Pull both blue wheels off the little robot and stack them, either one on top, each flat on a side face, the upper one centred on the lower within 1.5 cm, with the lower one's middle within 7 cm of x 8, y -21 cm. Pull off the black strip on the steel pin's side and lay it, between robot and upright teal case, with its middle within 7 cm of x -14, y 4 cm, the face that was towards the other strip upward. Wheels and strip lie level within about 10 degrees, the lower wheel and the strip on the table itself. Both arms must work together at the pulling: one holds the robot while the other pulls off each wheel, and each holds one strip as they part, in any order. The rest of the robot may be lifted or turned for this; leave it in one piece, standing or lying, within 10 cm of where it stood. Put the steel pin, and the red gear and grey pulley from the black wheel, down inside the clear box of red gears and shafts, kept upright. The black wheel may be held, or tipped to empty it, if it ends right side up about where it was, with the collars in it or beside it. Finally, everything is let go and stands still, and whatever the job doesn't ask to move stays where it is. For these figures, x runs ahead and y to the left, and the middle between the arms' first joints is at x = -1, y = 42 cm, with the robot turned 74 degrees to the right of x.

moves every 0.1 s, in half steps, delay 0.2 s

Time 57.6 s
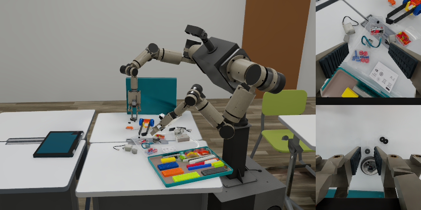C520 R460702735499600498400499494024e489595788 L497680631447573543563500577067e587663606

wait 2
R500506500502498501500
R500512500
R501514503500500500495
R501514503500500500495
R500512500500500500494
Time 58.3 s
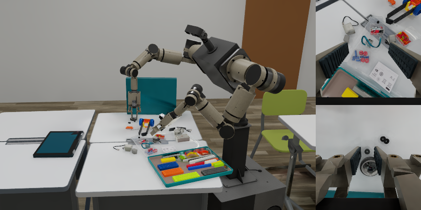C520 R460704736498600499400498493023e489596787 L497680631447573543563500577067e587663606

R500510500
R500508500
R500508500
R500506500
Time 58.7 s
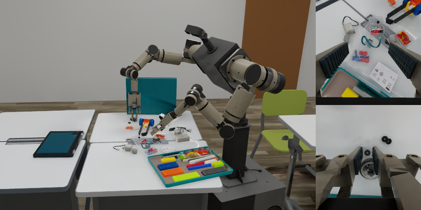C520 R460706736498600499400498493018e489598787 L497680631447573543563500577067e587663606

R500504500
R500504500
hold
R500502500500500500495
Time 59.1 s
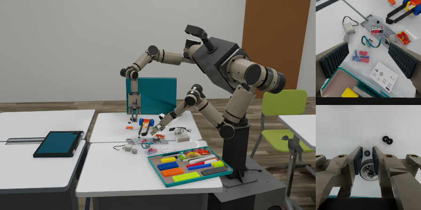C520 R460708736498600499400498493018e489599787 L497680631447573543563500577067e587663606

R500500500500500500495
R500500500500500500494
R500500500500500500495
R500500500500500500495
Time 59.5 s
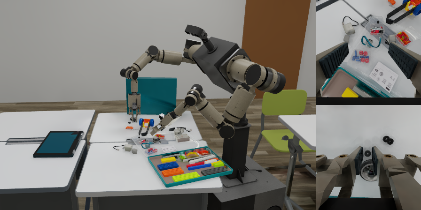C520 R460708736499600499400499493015e489599787 L497680631447573543563500577067e587663606

R498496499500500500507
R498492499
R500486500500500500507
R500482500
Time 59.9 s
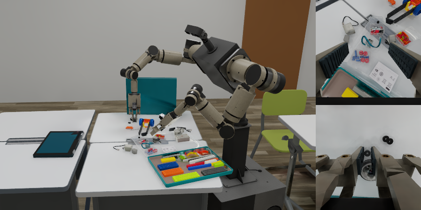C520 R460707736499600499400499493012e489598787 L497680631447573543563500577067e587663606

R500476500
R500470500500500500507
R498482499
R499496497
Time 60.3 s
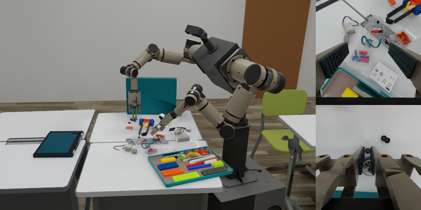C520 R460703736499600499400499493010e489596787 L497680631447573543563500577067e587663606

R500500500500500500507
hold
hold
R500500500500500500507
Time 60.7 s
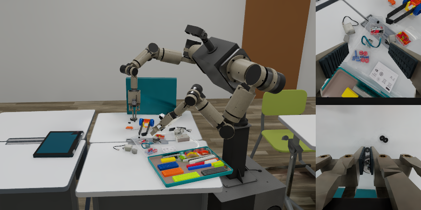C520 R460701736499600499400499493007e489594788 L497680631447573543563500577067e587663606

hold
hold
R500500500500500500507
hold
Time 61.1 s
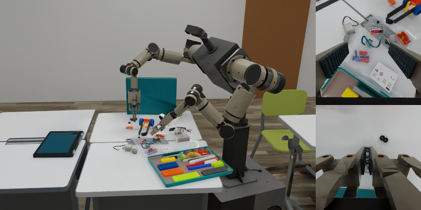C520 R460701736499600499400499493005e489594788 L497680631447573543563500577067e587663606

hold
hold
hold
R509472482496502500500
